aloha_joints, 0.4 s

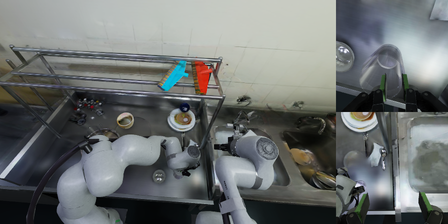R joints -2 -63 -7 -160 -3 125 -6, 348 -351 398, 48 1 -88, 1 -100 0, 87. L joints -27 20 -29 -125 25 140 -91, 324 -148 93, 10 7 -99, 30 -95 -4, 30. Camera -40 -49 1096, 67 3 -74, 6 -100 2
[-0.478, 0.355, -0.502, -2.179, 0.434, 2.443, -1.586, 0.34, -0.043, -1.103, -0.117, -2.800, -0.049, 2.184, -0.097, 1.00]

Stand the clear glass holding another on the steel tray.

[-0.489, 0.392, -0.493, -2.153, 0.443, 2.453, -1.592, 0.00, -0.043, -1.103, -0.117, -2.800, -0.049, 2.184, -0.097, 1.00]
